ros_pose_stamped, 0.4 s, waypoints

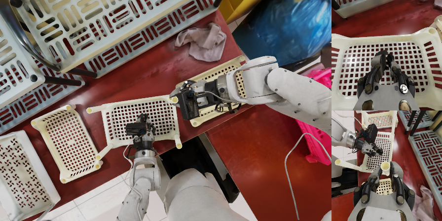R 356 -95 199, 20 83 -52, 97 -24 1, 20. L 342 42 37, 78 -32 -54, -38 -92 -1, 0. Camera 384 -79 733, -9 4 -100, -46 -89 0
right_pose: {position: {x: 0.3556, y: -0.0952, z: 0.1991}, orientation: {x: -0.686, y: -0.540, z: -0.386, w: 0.300}}
right_gripper: {position: 0.0200}
left_pose: {position: {x: 0.3424, y: 0.0416, z: 0.0371}, orientation: {x: 0.860, y: -0.172, z: 0.472, w: 0.090}}
left_gripper: {position: 0.0000}

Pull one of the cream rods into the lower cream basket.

right_pose: {position: {x: 0.3264, y: -0.1308, z: 0.1686}, orientation: {x: -0.732, y: -0.619, z: -0.227, w: 0.170}}
right_gripper: {position: 0.0000}
left_pose: {position: {x: 0.3386, y: 0.0443, z: 0.0284}, orientation: {x: 0.866, y: -0.173, z: 0.460, w: 0.088}}
